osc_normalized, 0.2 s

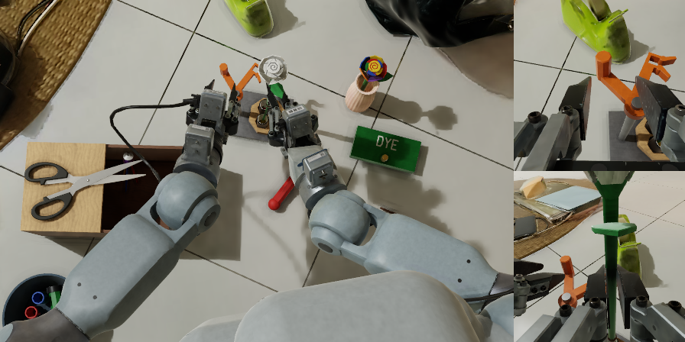R 465 -33 232, 92 20 -33, 21 -98 -2, 9. L 492 52 193, 78 -29 -56, -35 -94 0, 37. Camera 115 53 1435, 16 -3 -99, -17 -99 0

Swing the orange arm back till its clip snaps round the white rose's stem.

[0.000, 0.000, 0.000, 0.000, 0.000, 0.000, 1.00, 0.110, -0.029, -0.061, -0.004, 0.003, 0.017, 0.25]
